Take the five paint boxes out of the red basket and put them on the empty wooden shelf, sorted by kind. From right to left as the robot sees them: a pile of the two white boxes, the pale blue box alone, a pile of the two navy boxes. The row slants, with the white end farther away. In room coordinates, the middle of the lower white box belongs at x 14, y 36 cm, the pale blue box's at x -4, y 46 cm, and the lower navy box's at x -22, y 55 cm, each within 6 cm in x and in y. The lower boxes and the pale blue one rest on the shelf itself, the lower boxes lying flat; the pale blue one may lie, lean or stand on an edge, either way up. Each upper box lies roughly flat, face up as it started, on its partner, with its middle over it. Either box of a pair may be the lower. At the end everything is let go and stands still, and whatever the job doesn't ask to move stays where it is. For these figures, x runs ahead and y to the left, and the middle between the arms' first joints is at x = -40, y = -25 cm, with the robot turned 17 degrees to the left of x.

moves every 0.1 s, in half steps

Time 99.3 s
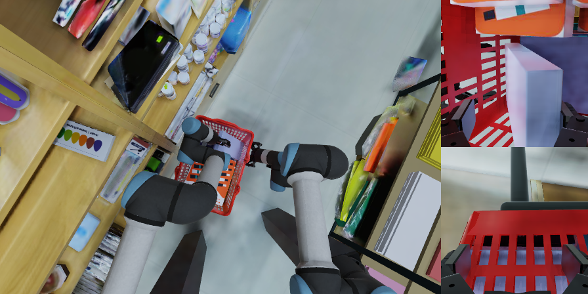C584 R532867282439577519469499405073 L503831289550585483418552523052

L499498503502500499460
L500498500500500500460
L500498500500500500470
L500500500500500500479
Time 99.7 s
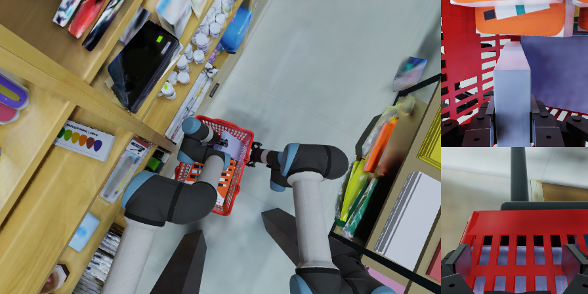C584 R532867282439577519469499405073 L503831289550585483418552524021

L498500501500500500479
L500500500500500500479
hold
hold
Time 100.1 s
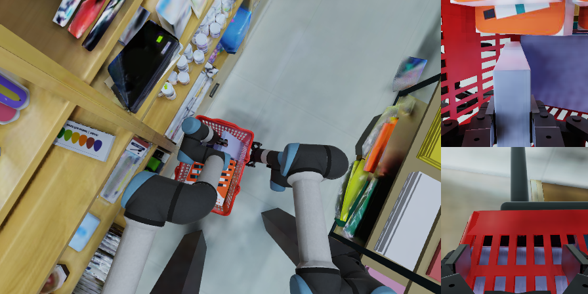C584 R532867282439577519469499405073 L503831289550585483418552524021

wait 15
L499496503
L500482507498496504490
L497460515496492509490
L495436524493486516490
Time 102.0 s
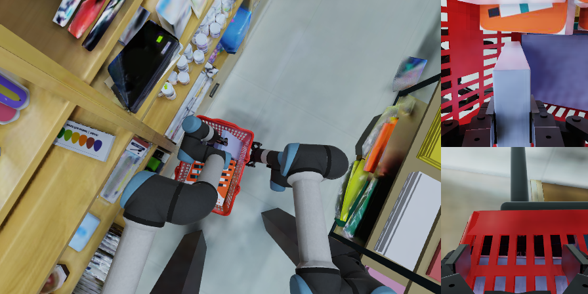C584 R532867282439577519469499405073 L503827290547586483416550520020

L494414529490482519490
L492392530488478523490
L486372529488474528490
L482352524490470531490
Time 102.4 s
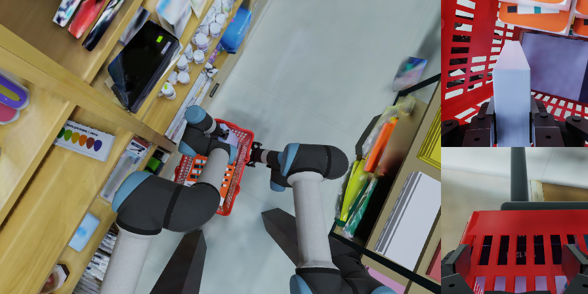C584 R532867282439577519469499405073 L501808295536592483407537504020

L475334517490466535490
L469318506491462537490
L460304495493460541490
L452294481496456541490
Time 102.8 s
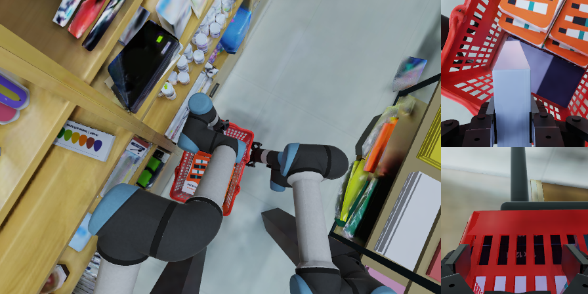C584 R532867282439577519469499405073 L494775296517597484403514480020

L442286464499456542490
L432284447503454545490
L422282432505454545490
L414284418510452545490
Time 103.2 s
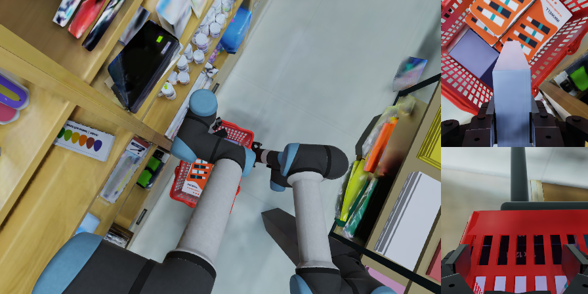C584 R532867282439577519469499405073 L482736286493599487413488453020

L403290404514452545490
L396300391519454545490
L389312384522454543490
L386326379526458541490
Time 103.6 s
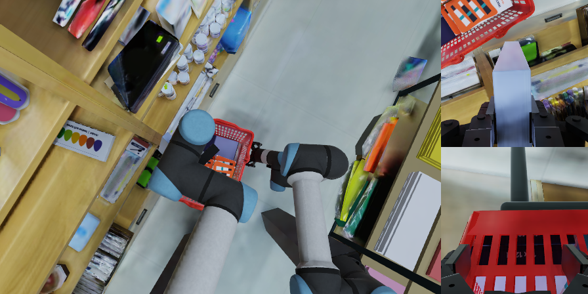C584 R532867282439577519469499405073 L463700266469595493436474428020

L384342375529460539490
L384358375531462538490
L384376378533464534490
L387394383534468531490
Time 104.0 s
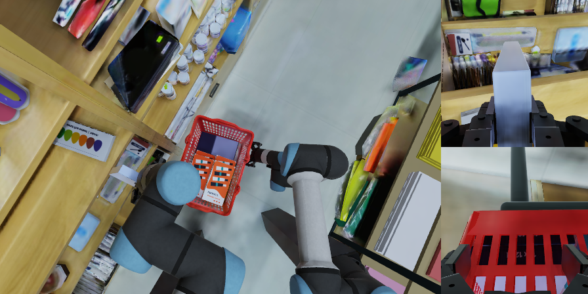C584 R532867282439577519469499405073 L441675243449586501461478411020

L392410389535472528490
L402426397534476527490
L410440408534480522490
L419454420532482519490
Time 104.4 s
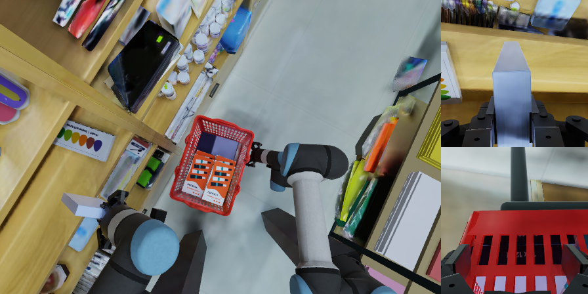C584 R532867282439577519469499405073 L424662225435576510477493403020

L429464432528486516490
L443472445522488515490
L454480457519492512490
L466486469514494508490
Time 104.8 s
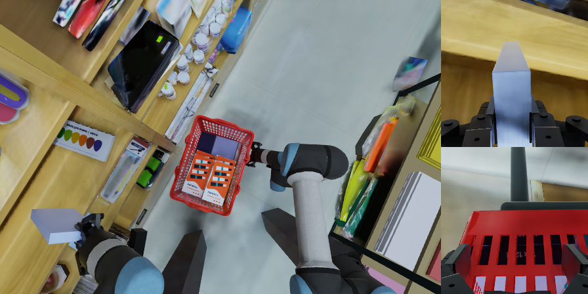C584 R532867282439577519469499405073 L413657215429568515484506401020

L478494482509496504490
L491496492
hold
hold
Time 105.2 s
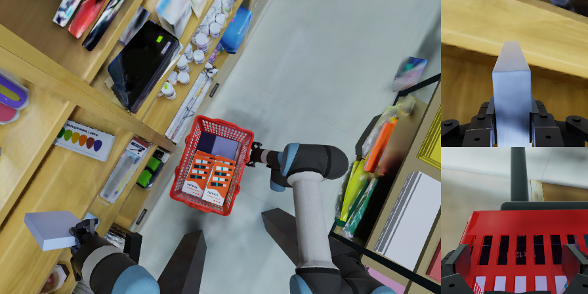C584 R532867282439577519469499405073 L412657214428567516485508401020

hold
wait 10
L500502504503498501490
L500508516507496500490
L497516532514490501490
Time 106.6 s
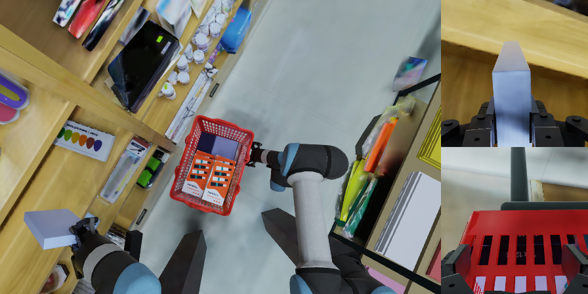C584 R532867282439577519469499405073 L412657215427566517487511401020

L495524547522486501490
L490534559530480504490
L484542569537476504490
L476550574542472506490
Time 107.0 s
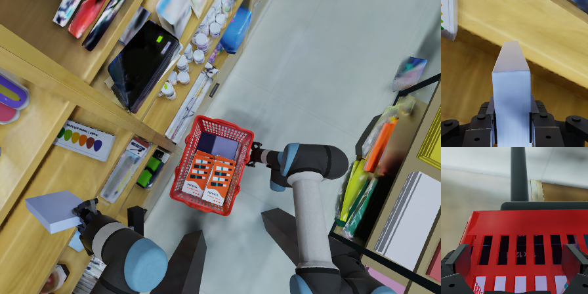C584 R532867282439577519469499405073 L410663226423561520499530405020

L468556574547470505490
L462564570550470506490
L454568564554468506490
L444572555556468505490
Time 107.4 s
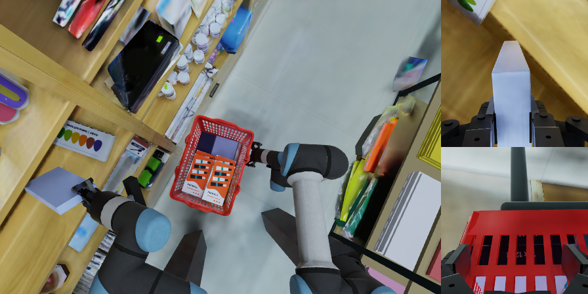C584 R532867282439577519469499405073 L403675239417551523515559420020

L439572542557468507490
L434572529557470507490
L432568514558470508490
L429564501555472508490
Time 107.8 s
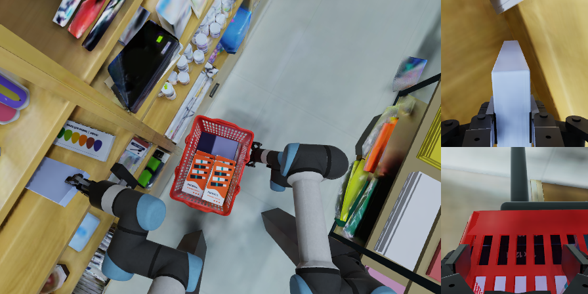C584 R532867282439577519469499405073 L391687244411539523524583450020

L432560491552474510490
L437554483548476507490
L445546476543480507490
L452536472538484506490
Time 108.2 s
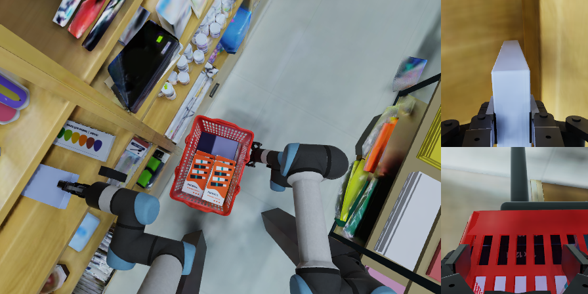C584 R532867282439577519469499405073 L380696241406529520525595481020

L459530473530486508490
L469520479524490505490
L480512486514494504490
L492506493507498500490
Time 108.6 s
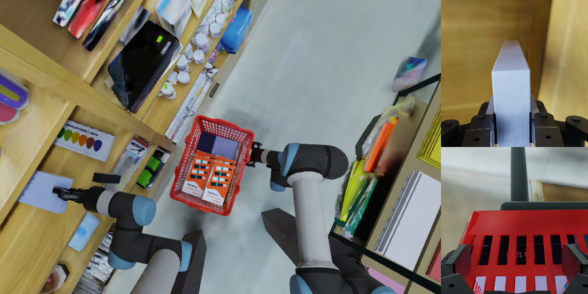C584 R532867282439577519469499405073 L375700238404523518523597495020

L498502497
hold
hold
hold
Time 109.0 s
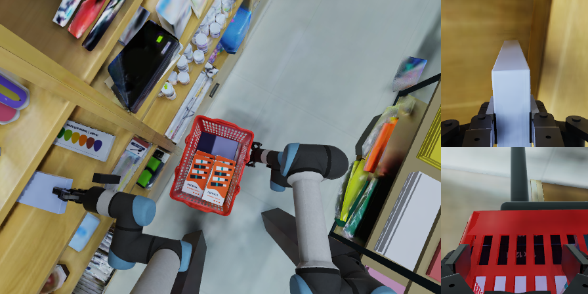C584 R532867282439577519469499405073 L375700238404523518523597496020

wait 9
L498508501
L496516500
L496524500
L496526500
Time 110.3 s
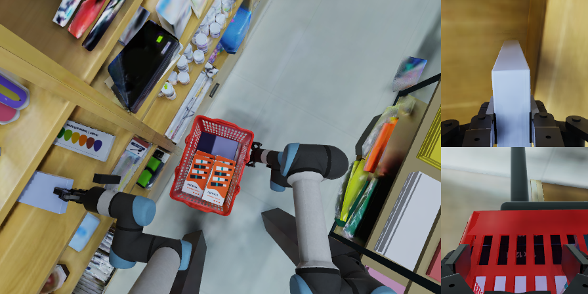C584 R532867282439577519469499405073 L374702237404523518523597496020

L494526501
L494526501499500503490
L497520502
L498516501
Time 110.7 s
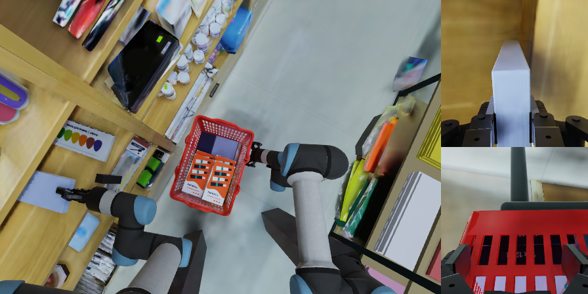C584 R532867282439577519469499405073 L374706237404522518522598496020

L499510503
L499512503
L495510503498500492519
L490508503497500483519
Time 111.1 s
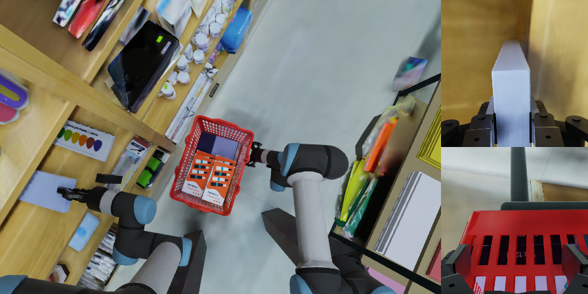C584 R532867282439577519469499405073 L373708237405525518524597495024

L490510503494500473533
L493512504494498469527
L503514501495498471516
L512514500497500474500
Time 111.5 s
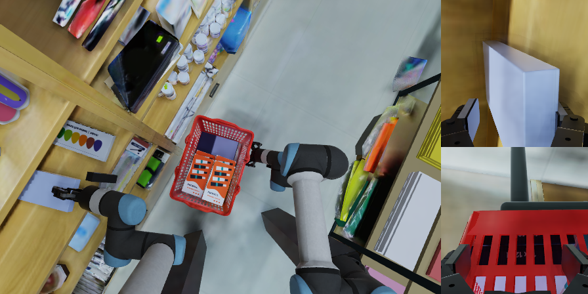C584 R532867282439577519469499405073 L373710238411542516541591492054

L518512499497500483500
L520508498497500488500
L519504496
L521502497
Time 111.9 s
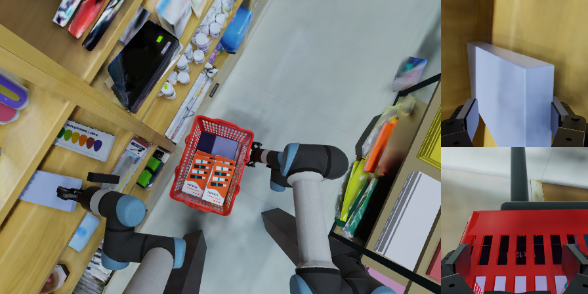C584 R532867282439577519469499405073 L376711237414548516548588491055

L521500497
L523498496
L521498497
L521500497
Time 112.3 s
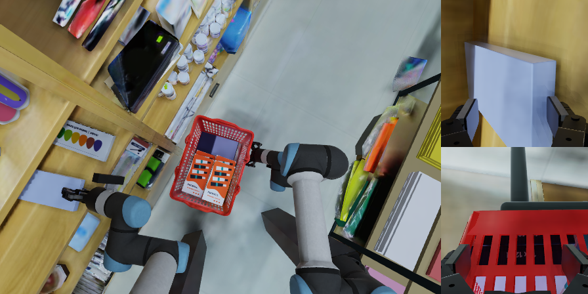C584 R532867282439577519469499405073 L380711236414548516548587491055

L523498496
L527498494
L526492492
L522488490
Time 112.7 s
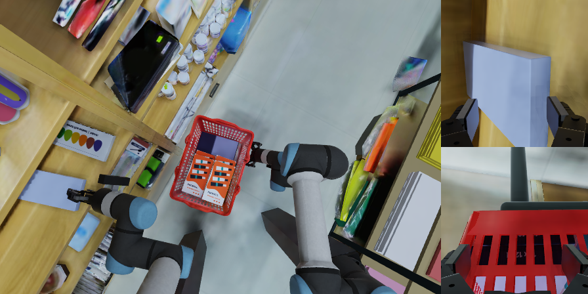C584 R532867282439577519469499405073 L384710235414548516548588491055

L521484488500500500495
L521484488500500500495
L521484488500500500493
L521484488
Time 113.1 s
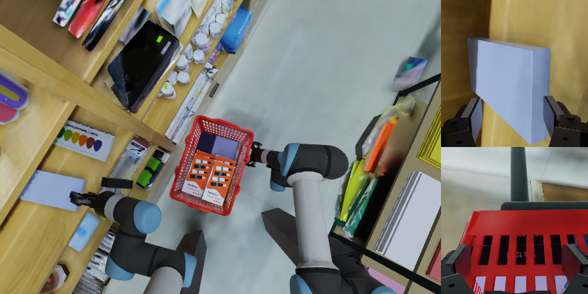C584 R532867282439577519469499405073 L388707233414548516547588491049

L521484488
L521484488
L521484488500500500495
L521484488500500500495
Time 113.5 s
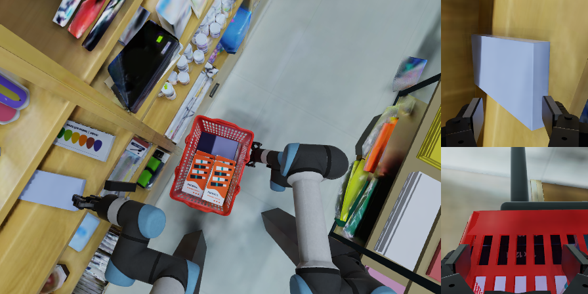C584 R532867282439577519469499405073 L392704231414548516547588492045

L514490492500500500495
L505498497
hold
hold
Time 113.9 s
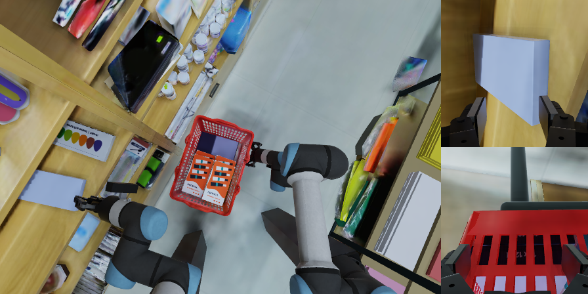C584 R532867282439577519469499405073 L393703231414548516547588492043

hold
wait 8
L504502502497500499500
L511508512494504497500
L523520524487508494500
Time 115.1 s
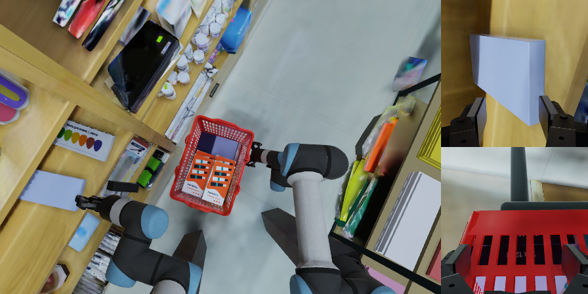C584 R532867282439577519469499405073 L394704232415550516548587489043

L538534538479512491500
L552546551473516490500
L565556562469520486500
L577566569465526483500
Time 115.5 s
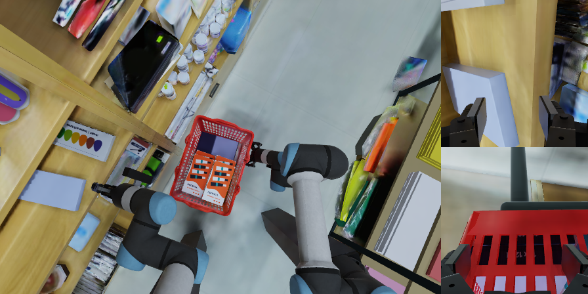C584 R532867282439577519469499405073 L403713241420558515552579469043

L590576575461530481500
L600586578459536480500
L611594581456540479500
L618600580455544478500
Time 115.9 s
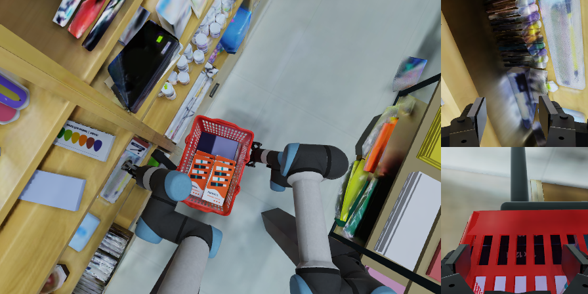C584 R532867282439577519469499405073 L421729254432572514551560438043

L625604578456546475500
L632608574457550474500
L637610569460554475500
L638610564463556475500
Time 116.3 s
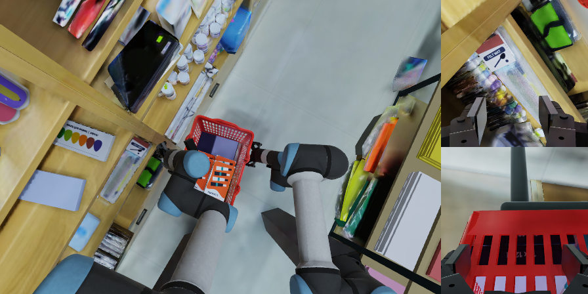C584 R532867282439577519469499405073 L445748267448585511534533412043

L636610556466556473500
L632606549469556474500
L627600540473554477500
L620594532475552477500
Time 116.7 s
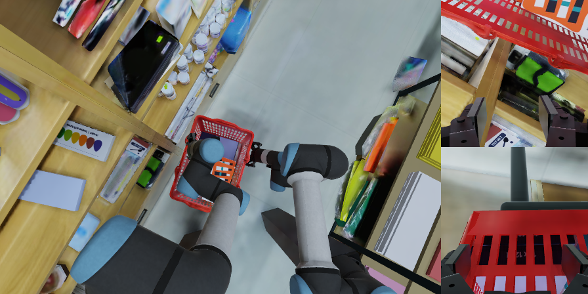C584 R532867282439577519469499405073 L468767276466594508505511401043

L610586527481548479500
L597576520484544479500
L585564516488540484500
L569552511489532485500
